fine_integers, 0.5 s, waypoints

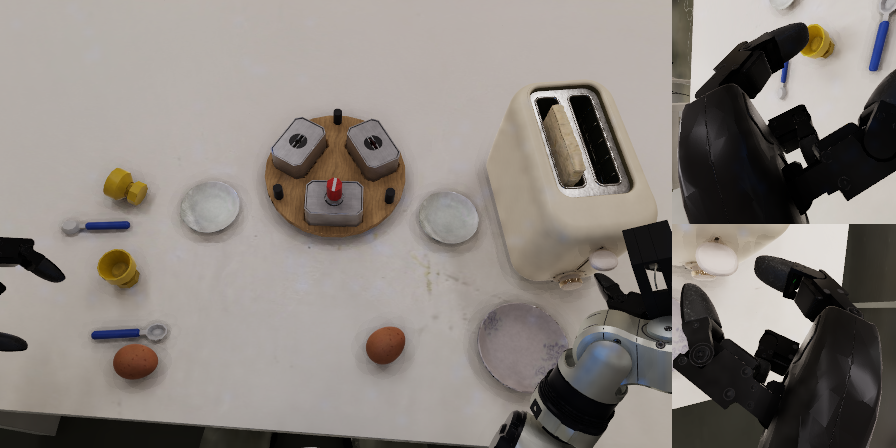R 280 -309 146, 56 37 -74, 52 -85 -3, 45, tips 3 58 132, 1 112 128, -40 44 61. L 204 325 137, -13 -73 -67, -97 25 -9, 63, tips -7 -48 133, -8 -122 135, -41 -42 56. Camera 50 -8 677, 45 3 -89, 6 -100 0
27996,-30862,14596,-26449,-7333,-10037,4464,306,5809,13233,71,11231,12845,-4017,4445,6085,20427,32510,13701,14532,-19465,7462,6316,-681,-4772,13265,-795,-12162,13548,-4082,-4180,5580

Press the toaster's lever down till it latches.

29509,-30815,15274,-27354,-6938,-10531,0,696,8278,12572,576,9159,12298,-4017,4445,6082,20423,32508,13706,14529,-19464,7462,6839,-681,-4773,13265,-781,-12099,13548,-4082,-4180,5577
